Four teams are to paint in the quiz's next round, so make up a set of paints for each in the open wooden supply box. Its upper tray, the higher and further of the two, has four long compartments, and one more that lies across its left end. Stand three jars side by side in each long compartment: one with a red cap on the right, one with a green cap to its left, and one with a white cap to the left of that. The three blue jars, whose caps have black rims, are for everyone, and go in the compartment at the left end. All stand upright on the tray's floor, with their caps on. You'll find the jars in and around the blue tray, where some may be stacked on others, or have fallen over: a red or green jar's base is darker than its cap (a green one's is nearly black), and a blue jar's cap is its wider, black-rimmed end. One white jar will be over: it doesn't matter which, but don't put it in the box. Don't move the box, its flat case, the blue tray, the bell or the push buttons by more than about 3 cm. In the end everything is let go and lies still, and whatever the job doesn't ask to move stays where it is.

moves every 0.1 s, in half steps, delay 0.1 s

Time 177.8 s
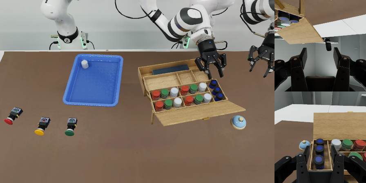C554 R589677397519533408402501480052e469619493 L626664390451542424584500446053e604580529

R387406568
R381436570500498506500
R401474556498496506500
R425500539
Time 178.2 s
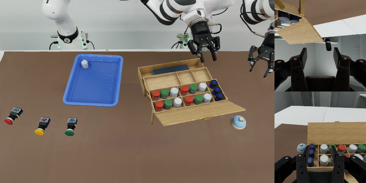C554 R577661406518535408402500481053e457602498 L626664390451542424584500446053e604580529

R456510519
R478508504
R494500496494498496500
R502494494494498496500
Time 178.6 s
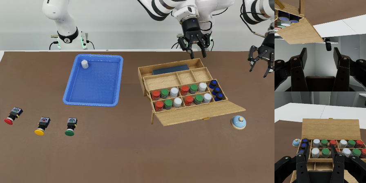C554 R569663410518537409402498480053e451596500 L626664390451542424584500446053e604580529

R504494496496498496500
R504494498
R504496500
hold
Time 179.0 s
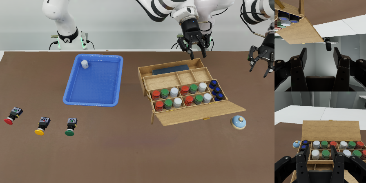C554 R569662410518534408402499480053e451596500 L626664390451542424584500446053e604580529

hold
hold
hold
hold
hold
